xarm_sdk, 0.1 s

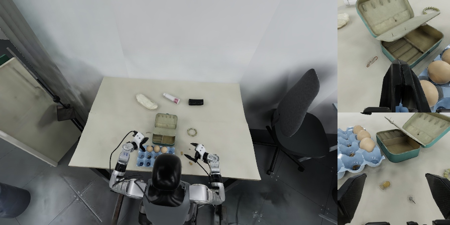R 290 -119 73, 45 84 -31, 88 -47 0, 82. L 337 153 92, 68 -58 -44, -66 -75 -4, 0. Camera -145 -5 1119, 56 3 -83, 7 -100 1
right.set_servo_cartesian([289.7, -119.3, 73.1, 179.2, -72.2, 62.9])
right.set_gripper_position(850)
left.set_servo_cartesian([337.1, 153.2, 92.4, -175.1, -64.1, -46.0])
left.set_gripper_position(0)

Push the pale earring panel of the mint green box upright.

left.set_servo_cartesian([343.1, 139.1, 85.8, -179.0, -60.3, -42.6])
